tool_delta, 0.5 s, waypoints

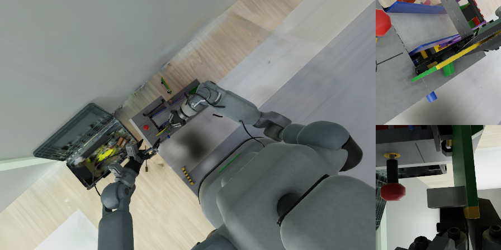R -115 992 36, -68 50 -53, 61 0 -79, 4. L -170 933 -9, 33 63 71, 86 -50 5, 101. Camera 1283, 0 100 6, 100 0 0

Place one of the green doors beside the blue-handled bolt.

R510500487500500500496 L500500500500500500501
